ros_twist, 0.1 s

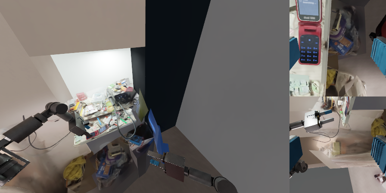R 294 -34 184, 41 89 -21, -8 -19 -98, 74. L 493 413 126, 17 -25 -95, -83 -56 0, 74. Base. Camera 56 1 757, 81 0 -58, 0 -100 0

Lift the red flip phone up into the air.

right_twist: {linear: {x: 0.000, y: 0.000, z: 0.000}, angular: {x: 0.00, y: 0.00, z: 0.00}}
right_gripper: {position: 0.074}
left_twist: {linear: {x: 0.000, y: 0.000, z: 0.000}, angular: {x: 0.00, y: 0.00, z: 0.00}}
left_gripper: {position: 0.074}
cmd_vel: {linear: {x: 0.049, y: -0.004}, angular: {z: -0.05}}
